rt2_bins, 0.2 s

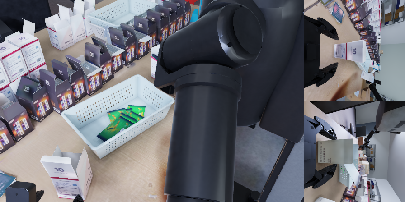R 210 -181 65, 16 98 -14, 99 -16 0, 92. L 284 394 88, 43 -77 -47, -87 -48 0, 92. Camera -147 578 770, 44 -60 -67, -81 -59 0

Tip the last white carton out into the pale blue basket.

0 127 128 128 128 128 128 0 128 128 128 128 128 128 0
